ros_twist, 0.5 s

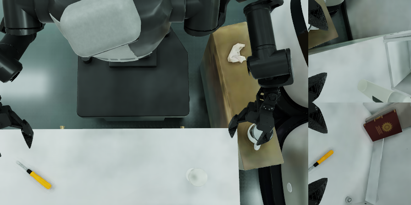R 373 -340 222, 77 22 -60, 27 -96 0, 92. L 336 428 78, 65 -21 -73, -29 -96 2, 88. Camera 393 103 1426, -15 0 -99, 1 100 0

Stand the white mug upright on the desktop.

right_twist: {linear: {x: 0.000, y: 0.000, z: 0.000}, angular: {x: 0.00, y: 0.00, z: 0.00}}
right_gripper: {position: 0.092}
left_twist: {linear: {x: -0.081, y: 0.084, z: -0.053}, angular: {x: 0.05, y: 0.12, z: 0.13}}
left_gripper: {position: 0.088}
